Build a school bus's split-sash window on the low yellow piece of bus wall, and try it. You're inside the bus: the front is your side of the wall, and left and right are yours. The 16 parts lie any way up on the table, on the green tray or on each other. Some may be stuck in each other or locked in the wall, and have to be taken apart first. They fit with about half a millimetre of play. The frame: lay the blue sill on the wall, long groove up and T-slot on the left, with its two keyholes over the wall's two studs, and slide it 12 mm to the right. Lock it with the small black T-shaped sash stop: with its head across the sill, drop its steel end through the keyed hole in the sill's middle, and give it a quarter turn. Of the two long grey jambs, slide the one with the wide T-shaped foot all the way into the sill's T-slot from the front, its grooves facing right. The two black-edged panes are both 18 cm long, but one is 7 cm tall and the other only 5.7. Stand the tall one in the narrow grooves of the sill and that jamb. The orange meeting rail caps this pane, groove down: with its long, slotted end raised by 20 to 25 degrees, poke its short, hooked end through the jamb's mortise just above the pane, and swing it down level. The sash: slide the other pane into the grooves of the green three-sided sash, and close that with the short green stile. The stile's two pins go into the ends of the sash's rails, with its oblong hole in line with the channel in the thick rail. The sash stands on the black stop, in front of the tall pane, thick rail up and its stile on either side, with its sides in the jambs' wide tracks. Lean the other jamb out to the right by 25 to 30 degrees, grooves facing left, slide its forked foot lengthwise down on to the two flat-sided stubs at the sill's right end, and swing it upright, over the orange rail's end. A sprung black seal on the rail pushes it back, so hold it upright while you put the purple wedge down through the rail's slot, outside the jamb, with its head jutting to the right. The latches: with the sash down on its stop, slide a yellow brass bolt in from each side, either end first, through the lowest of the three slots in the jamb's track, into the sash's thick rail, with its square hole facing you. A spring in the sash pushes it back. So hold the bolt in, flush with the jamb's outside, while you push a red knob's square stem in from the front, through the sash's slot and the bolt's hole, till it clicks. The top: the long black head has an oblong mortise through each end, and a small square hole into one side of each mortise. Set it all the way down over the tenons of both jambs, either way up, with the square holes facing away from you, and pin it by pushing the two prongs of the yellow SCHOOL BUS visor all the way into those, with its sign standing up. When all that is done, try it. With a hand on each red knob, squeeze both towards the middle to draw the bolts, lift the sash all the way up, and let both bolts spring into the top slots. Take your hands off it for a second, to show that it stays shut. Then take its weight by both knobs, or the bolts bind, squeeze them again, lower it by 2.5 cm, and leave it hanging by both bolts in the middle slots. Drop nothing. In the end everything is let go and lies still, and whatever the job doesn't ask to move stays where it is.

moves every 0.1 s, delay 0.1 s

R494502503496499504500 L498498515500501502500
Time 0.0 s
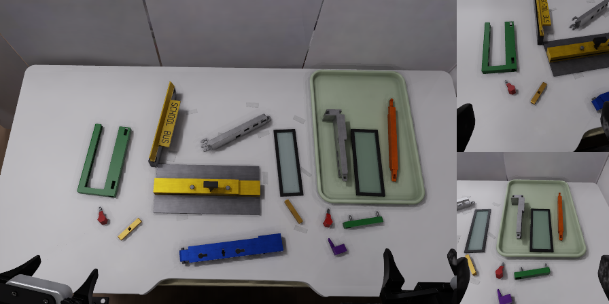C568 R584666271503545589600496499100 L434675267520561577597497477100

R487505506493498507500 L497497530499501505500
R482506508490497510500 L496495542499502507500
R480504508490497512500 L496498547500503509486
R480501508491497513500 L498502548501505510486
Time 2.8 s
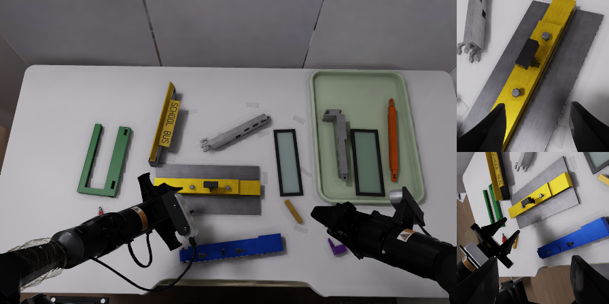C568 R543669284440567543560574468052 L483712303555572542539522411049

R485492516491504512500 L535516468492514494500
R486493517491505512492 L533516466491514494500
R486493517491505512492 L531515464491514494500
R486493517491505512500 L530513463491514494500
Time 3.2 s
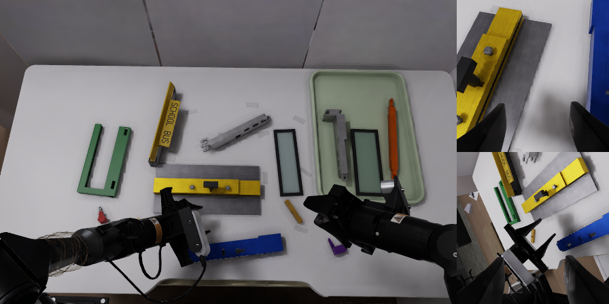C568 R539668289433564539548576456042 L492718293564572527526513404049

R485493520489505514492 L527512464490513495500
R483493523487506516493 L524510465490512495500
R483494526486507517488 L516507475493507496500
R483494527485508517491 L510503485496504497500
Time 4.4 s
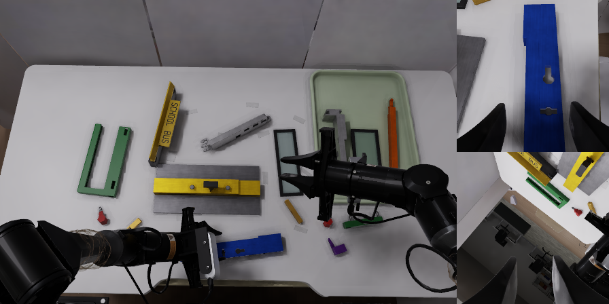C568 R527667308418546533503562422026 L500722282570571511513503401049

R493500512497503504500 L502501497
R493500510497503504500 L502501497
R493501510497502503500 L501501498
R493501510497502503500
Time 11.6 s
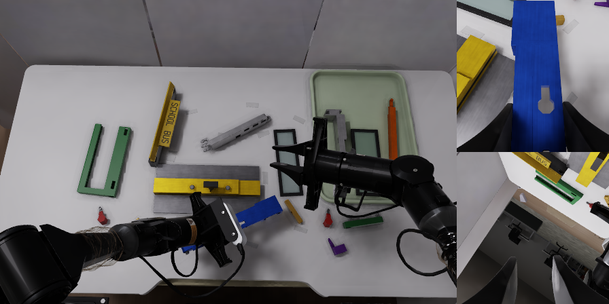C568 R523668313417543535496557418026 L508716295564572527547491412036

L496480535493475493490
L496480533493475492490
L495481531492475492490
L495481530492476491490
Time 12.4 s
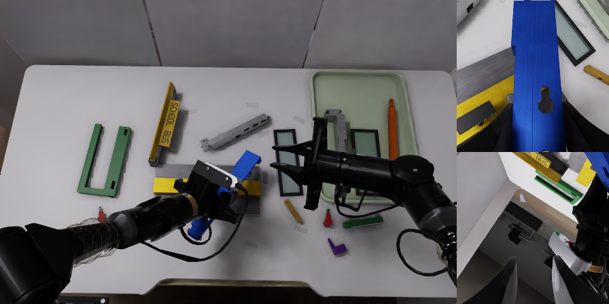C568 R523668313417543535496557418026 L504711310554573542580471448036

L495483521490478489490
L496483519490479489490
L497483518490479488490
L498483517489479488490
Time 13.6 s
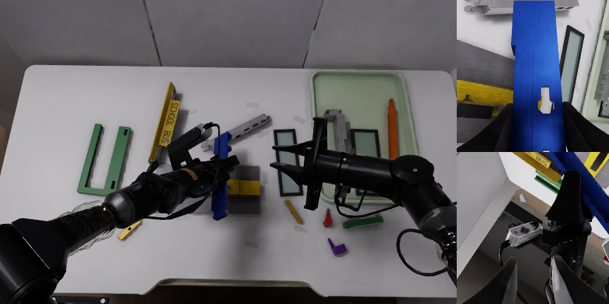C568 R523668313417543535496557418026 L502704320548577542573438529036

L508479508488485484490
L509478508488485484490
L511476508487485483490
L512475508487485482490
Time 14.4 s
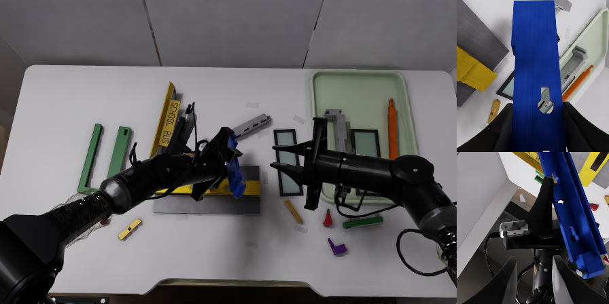C568 R523668313417543535496557418026 L509695322561571536536435567036

L515467507487489480490
L516465507487489479490
L514468506489491481490
L512471506491493483490
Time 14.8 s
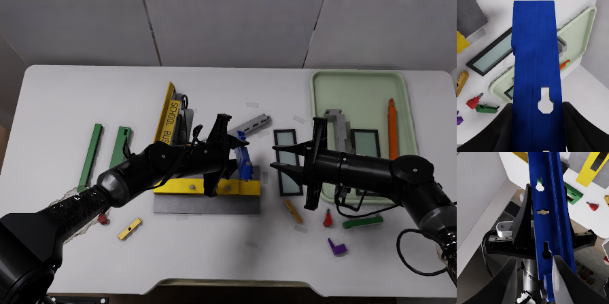C568 R523668313417543535496557418026 L514687324569563535514441579036

L508478504495496489490
L505483502498499493490
L503487501499500496490
L503488501500501497490
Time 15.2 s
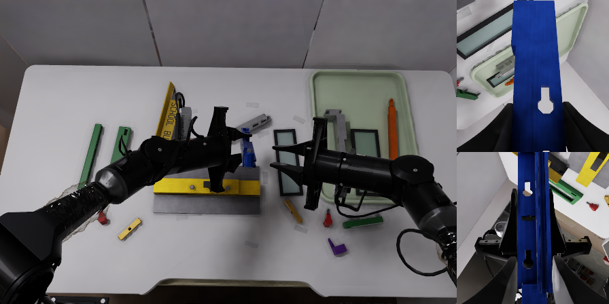C568 R523668313417543535496557418026 L515684326572560536506443582036

L503489500500501497490
L502489500500501497490
L502490500
L502490500
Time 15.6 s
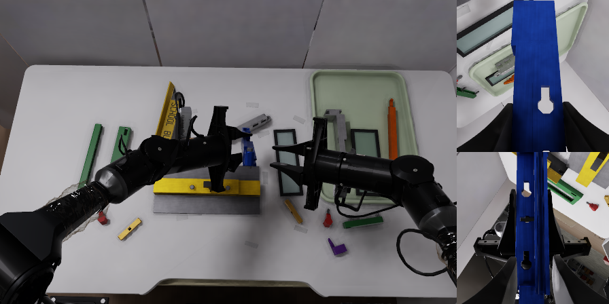C568 R523668313417543535496557418026 L515684326572559536505444583036

L502490500
L502490500
L502490500
L502490500
L502490501
L502490501
L502491500
L501492500
L501492500
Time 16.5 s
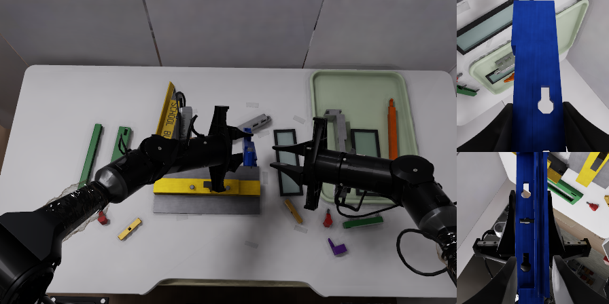C568 R523668313417543535496557418026 L516684326573559535506444583036

L501493500
L501493500
L501493500
L501492500
L501493500
L501493500
L501493501
L501493501
L501495500
L501496500
L501496500
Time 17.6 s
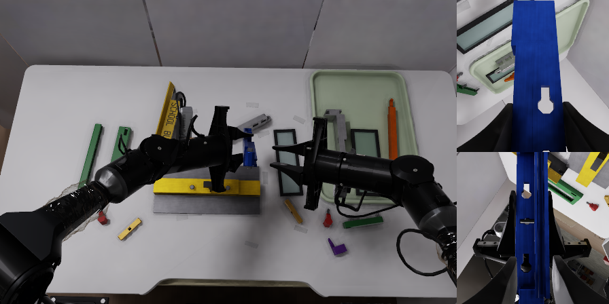C568 R523668313417543535496557418026 L516683325573559535506444583036

L500497500
L500497500
L499498500
L500498500
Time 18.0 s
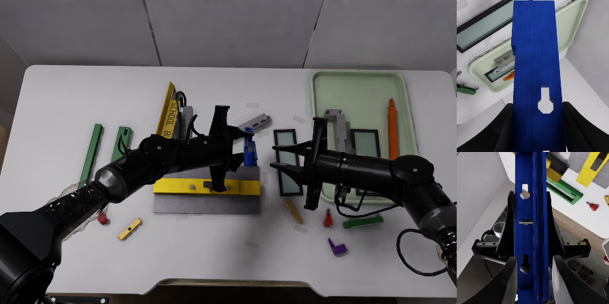C568 R523668313417543535496557418026 L516683326573558535505443582036

L500498500
L500498500
L500498500
L500498499
L500498499
L500498500
L499498500
L499498500
L500498500
L500498499
L500498499
L500498500
L500498500
L500498499
L500498499
L500498500
L500496500
L500494500
L500495500
L500495500
L500494500
L500494500
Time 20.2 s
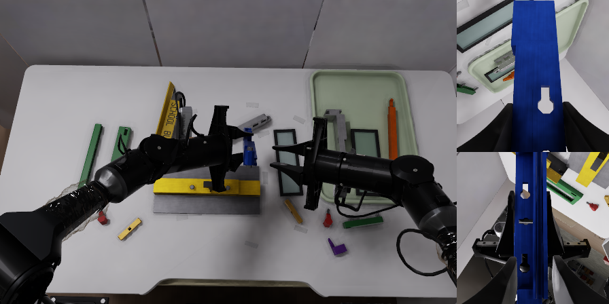C568 R523668313417543535496557418026 L516683326573558535505444583036

L500494500
L501494500
L501494500
L500494500
L500495500
L500495500
L500495500
L500495500
L501495500
L500495500
L500495500
L500495500
L500495500
L500495500
L500495500
L501496500
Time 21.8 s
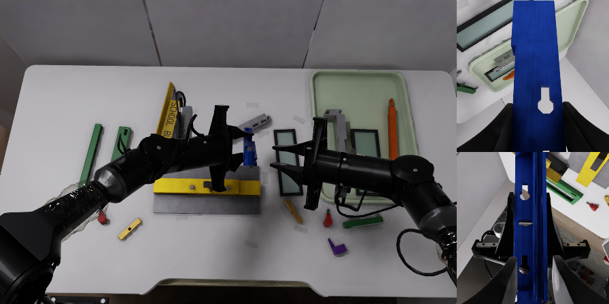C568 R523668313417543535496557418026 L516682325574558535505444583036

L501497500
L500498501
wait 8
R496503500
R494505501500499500500
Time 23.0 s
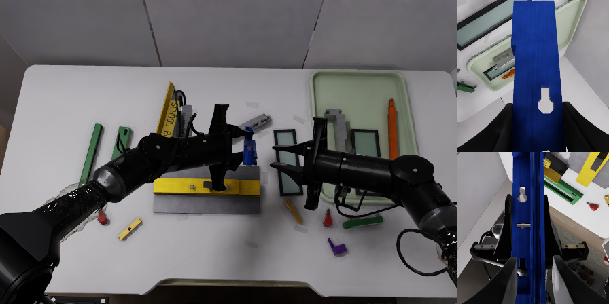C568 R523668313417543535496557418026 L516682326574558535505444583036

R493506501
R495506502
R495505503
R494506503
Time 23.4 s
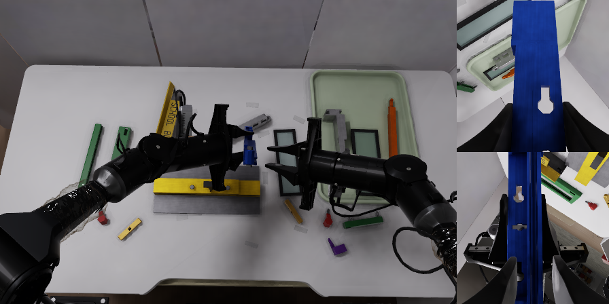C568 R521670313416543534497557418026 L516682326574558535505444583036

R494506503500499500500
R496505503
R498503502
hold
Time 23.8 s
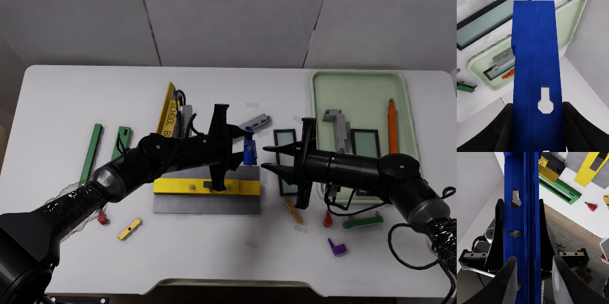C568 R519671314416543533497557418026 L516682326574558535505444583036

hold
hold
hold
hold
hold
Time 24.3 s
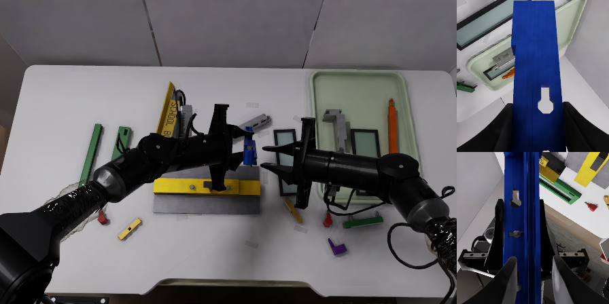C568 R519671314416543533497557418026 L516682326574558535505444583036

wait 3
R495502503
R491504504
R492504504
R493504504
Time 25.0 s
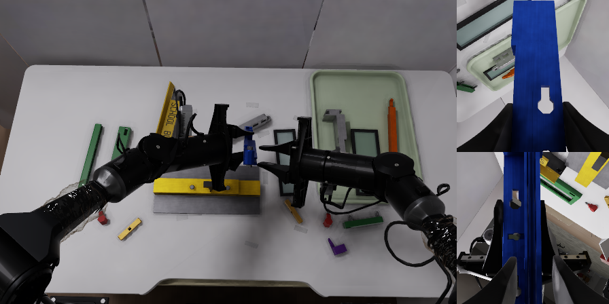C568 R517672315416543533497557418026 L516682326574558535505444583036

R493503504
R493503504
R493503503
R493503503
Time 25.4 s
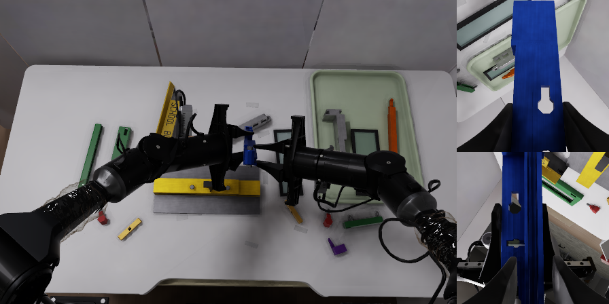C568 R515673316416543533497557418026 L516682326574558535505444583036

R493503503
R496502502
R498501501
hold
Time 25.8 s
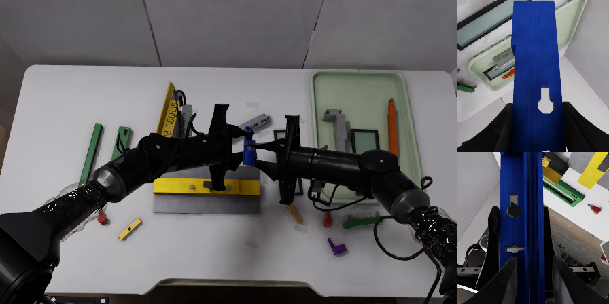C568 R513674317416543533497557418026 L516682326574558535505444583036

hold
hold
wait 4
R500500500500501500474
R501500500500501500474
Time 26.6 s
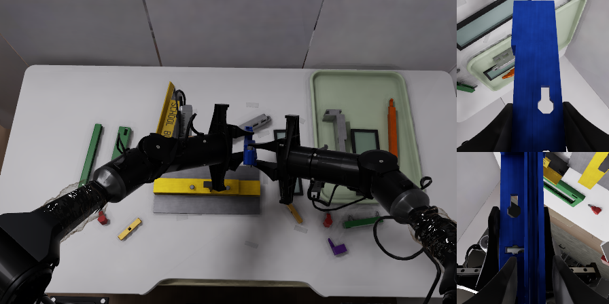C568 R513674317416543533497557418014 L516682326574558535505444582036

R500501499500500500487
R501501499500500500486
R501501499500500500486
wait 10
L500500500500500500514
L500500500500500500513
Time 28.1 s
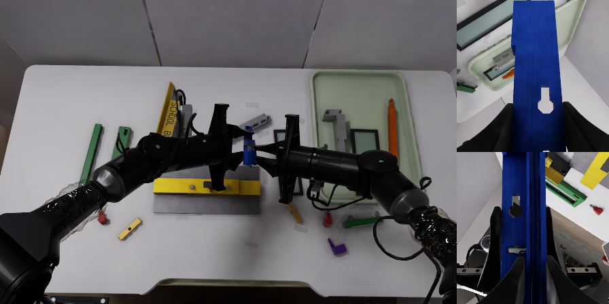C568 R513674317416543534497558418015 L516682326574558535506443582037

L500500500500500500510
R499498501 L500503499
R499498501 L500503499
R499498501 L500503499
R500498501 L500503500
R500498501 L500503500
R499498501 L500503499
R499498500 L500503500
R499498501 L499503500
R500498501 L499503500
R500498501 L500503499
R500498501 L500503499
R499498501 L500503499
R499498500 L500503499
R499498500 L500503499
R500498501 L500503500
R500498501 L499503500
R499498501 L493496496
R499498501 L486490492
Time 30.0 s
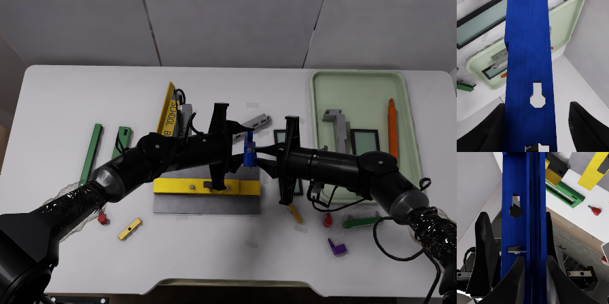C568 R513675316416543533497557418015 L516681326574557535505443582048

R499498501 L481486489
R499498501 L477487489
R507496514505501499490 L481487484502504503500
R516495526511502497490 L487487479505508505500
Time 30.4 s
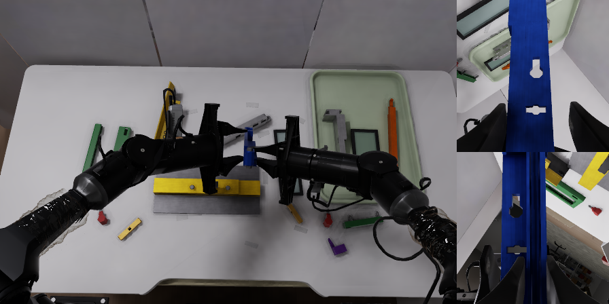C568 R513675317416544533497557418015 L510673322576555535505442581048

R520492533514502497490 L492490476505511506500
R525485535518502496490 L495500473505514508500
R528480533520501495490 L498507472506515510500
R524479526518500495490 L499510476505514510500
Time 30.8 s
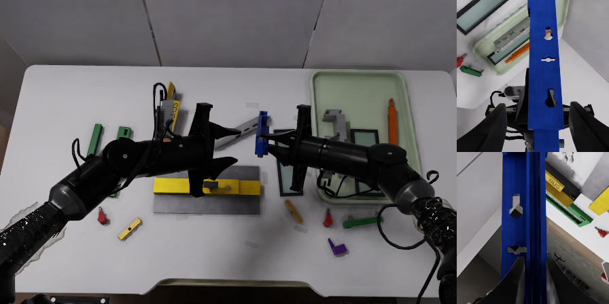C568 R522676327421544543499569427015 L508666316577555532516436575048

R526479523519499493490 L499513476507515511500
R529478521520499492490 L499514476508517511500
R523480516517499494490 L499513480507514510500
R525478516518498492490 L499515479507515511500
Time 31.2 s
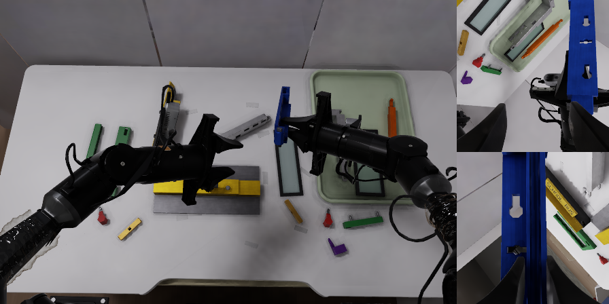C568 R532674334426544551505579439015 L508666310577559526531431565048

R528474516520497490490 L498517478508517512500
R531472516522496487490 L497519476510520513500
R532472515523496485490 L497519476511521513500
R530472512523495484490 L496521477511521513500
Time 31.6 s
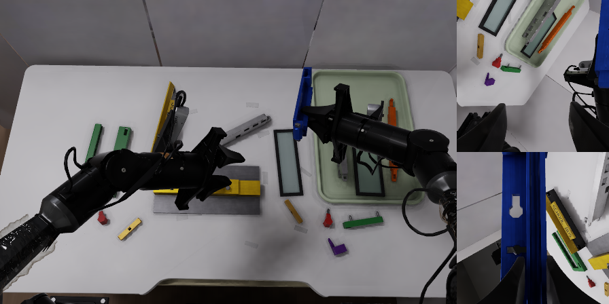C568 R543672338430545556518587454015 L507667305574564520548428550048

R528471511523494483490 L495522478511521514500
R526472509522493482490 L494524479510522514500
R524473508521493482490 L493524480510522514500
R521475507520492481490 L493524481510522514495
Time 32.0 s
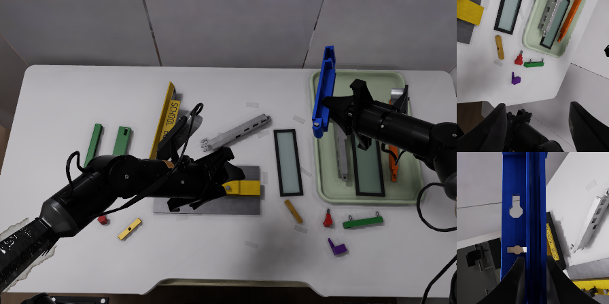C568 R552669342435547560538588472015 L506671300570570513565429529048

R519476507519492481490 L493524483510522514495
R517477507518491481490 L492525484510522514500
R515479507517490480490 L491526485510522514500
R512481508517489480490 L491526487509522514500
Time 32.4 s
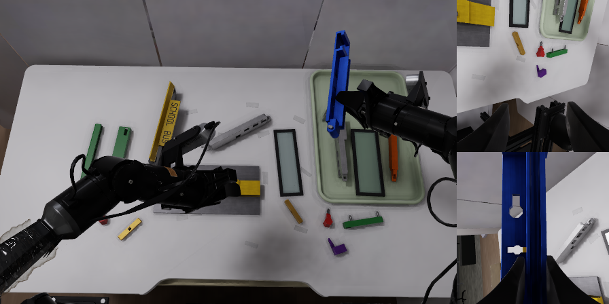C568 R559667343439551561558581491015 L503675296564576508576435504044

R510485508516488480490 L490527488508522514500
R507489510514487481490 L490528488508523514495
R505492511513487481490 L490527489508523514495
R502495511512487481490 L489527491508523514500
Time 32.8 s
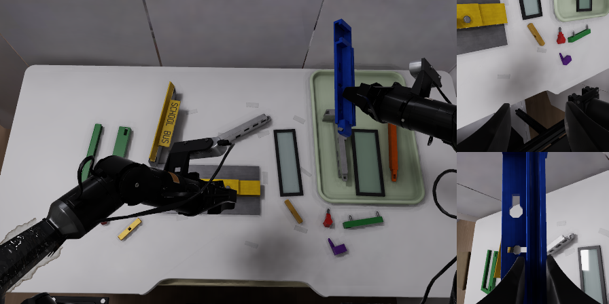C568 R562666346442556559574566510015 L500679293556582504581445480039

R499497511511486481490 L488527492507523514500
R494499512510484482490 L488527493507523514500
R490501513510483483490 L488526494506523514500
R486504513510483483490 L487526495506523514495
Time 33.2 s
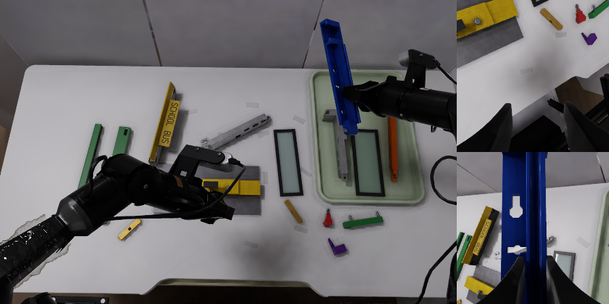C568 R562669348444563554582549529015 L497684292547588500580458457039

R483505513509483484490 L486526496506523514495
R480507513509482484490 L486525497506524514495
R478509513508482485490 L486525498505524514500
R474512512508481486490 L487524500505524514500
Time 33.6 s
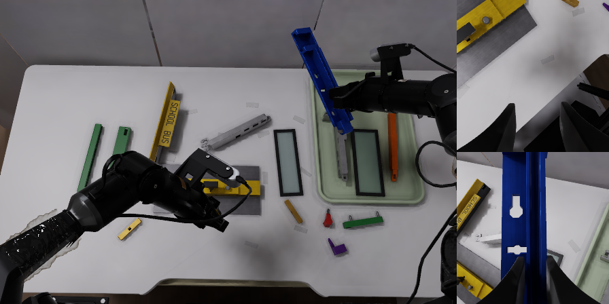C568 R556676351445570545581533549015 L494689293536593498571471436032

R470514511507480486490 L487524501505524514500
R467516509507480488490 L487523502504523514500
R465516507507481489490 L487522503504522514500
R474509506506486492490 L490518502502517511500
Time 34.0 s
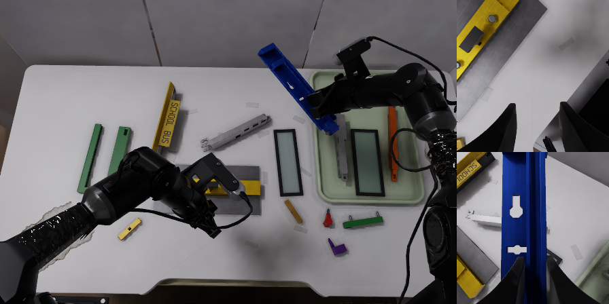C568 R546685352446577533570521568015 L491693295525597498557484419032

R474508506506488493490 L491517503502516510493
R472509506506487493490 L492517504502517510493
R474507506506488494490 L492517504501516510500
R470509504506487494490 L493517505501516510500
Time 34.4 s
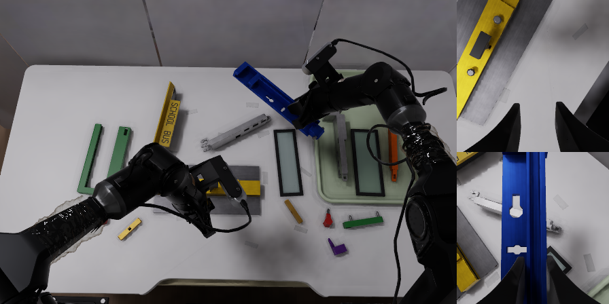C568 R537692351447581525560515579015 L490696298518598499544491411026

R468511502507487494490 L493517506501517511500
R468511501507487495490 L494517507501517511500
R467511498507487495490 L495517509501517510500
R466510497506487495490 L496517511501517510500
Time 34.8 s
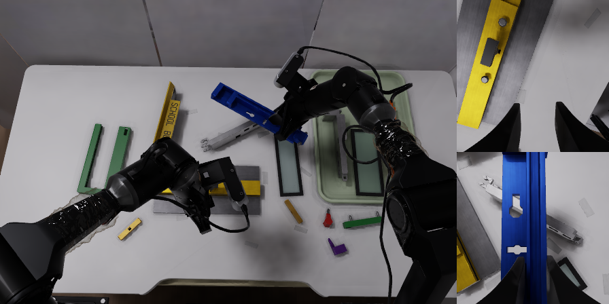C568 R528700348449585516546511588015 L489698302511599500530497405026

R465511496507487496490 L497517512501517510500
R475503501506492498490 L496515507500512508500
R475503498506492498490 L499517511499513507500
R472504494506491498490 L502519516499514507500
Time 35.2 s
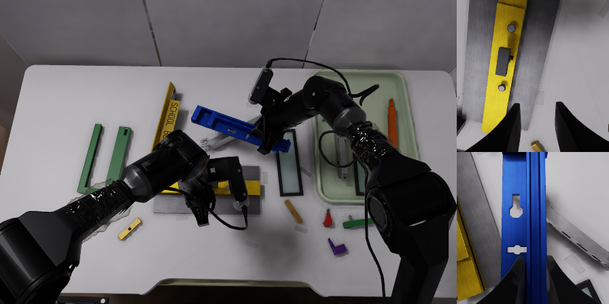C568 R519707344452587509534509594015 L490700306506600502517501401026

R469506491507489498490 L504521522499517507500
R475502495506492499490 L500518515499512507500
R475502490505492499490 L498518513498509505500
R474503485505491499490 L498519513498507505500
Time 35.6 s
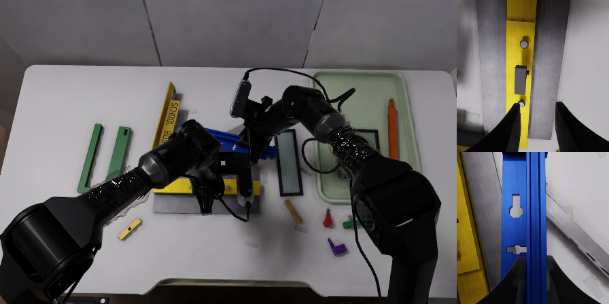C568 R511710339453588506523506597015 L494703312504600503504502400026

R472505480505489499490 L500520515497507504500
R477502486505492500490 L499518509497506504500
R479497483505493501490 L496514503497504504500
R486493491505496502490 L496511499498503503500
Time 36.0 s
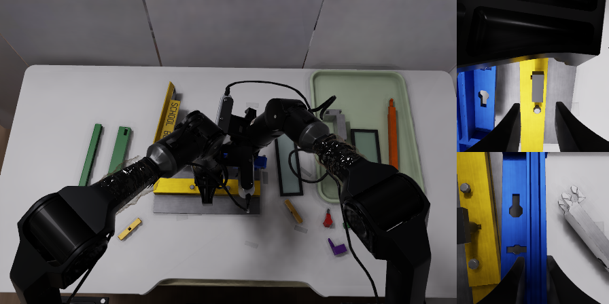C568 R505714332455589502513504599015 L493706317502600500500500400026

R488491495504497502490 L499509499499503502500
R489489497504497502490 L501507500
R488489497503497502490 L501507501
R488489497503497502490 L502507501
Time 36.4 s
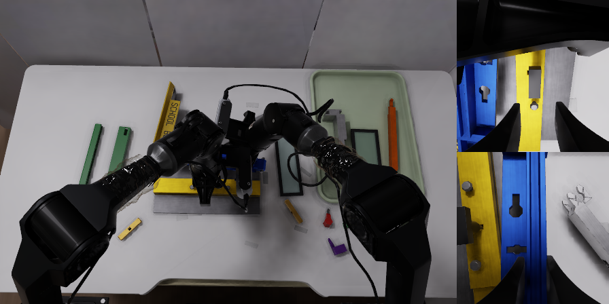C568 R505714332455589503512503599015 L493707316501600499500499400026

R488489497503497502490 L502507501
R488489497504497502490 L502507501
R488488497504497502490 L502507501
R490490497503498502490 L502507501
R492491499503499502490 L502506500
R498491504502501502490 L499505498
R500491507502502502490 L498504498
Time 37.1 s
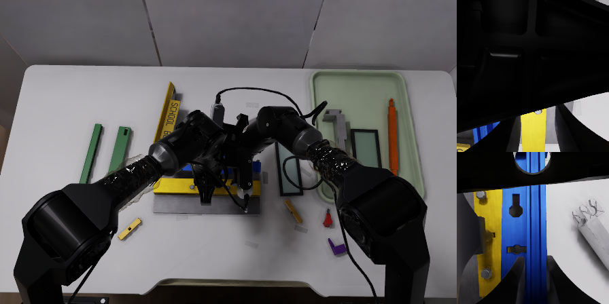C568 R502714329455589502508502600015 L494707317502600500497500400026

R500491507502502502490 L498504497
R500491507502502502490 L497504497
R500491507502502502490 L497504497
R500491507502502502490 L497504497
R500491507502502502490 L497504497
R500492506502502502490 L497504497
R499492505502502502490 L497504497
R499494505 L497504497
R500496505 L497504498
